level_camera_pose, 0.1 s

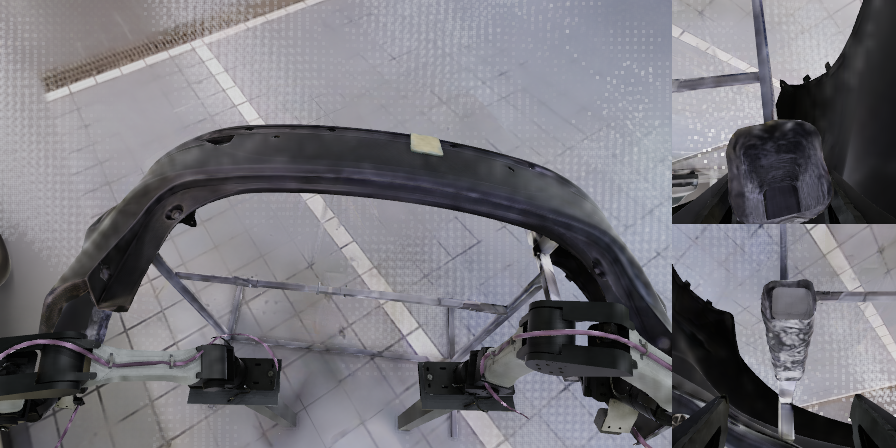R 532 876 159, 3 89 45, -99 -1 10, 62. L -654 1012 223, -3 71 70, -99 -12 8, 43. Camera 2097, -2 85 52, 100 2 0
R633719290503589545401499510062 L336753306497571570401488508043

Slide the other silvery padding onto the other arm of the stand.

L336752308496572570401486509000
